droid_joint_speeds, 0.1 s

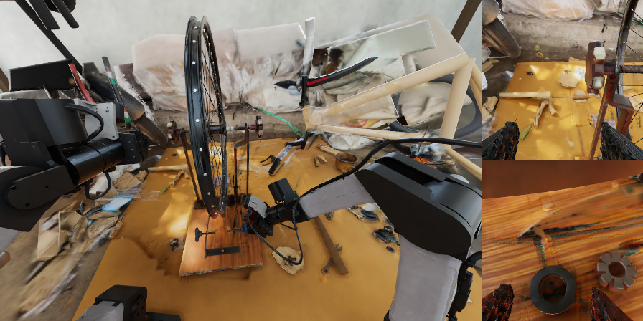R joints 35 107 51 5 -33 -33, 292 27 43, 12 75 -65, 99 -17 -1, 54. L joints 1 41 63 -33 -8 -2, 262 317 401, 97 15 -19, 16 -99 0, 57. Camera -85 6 556, 85 9 -52, 8 -100 -4

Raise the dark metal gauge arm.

[-0.14, -0.33, -0.38, 0.16, -0.42, -0.12, 0.85, 0.00, 0.00, 0.00, 0.00, 0.00, 0.00, 0.40]
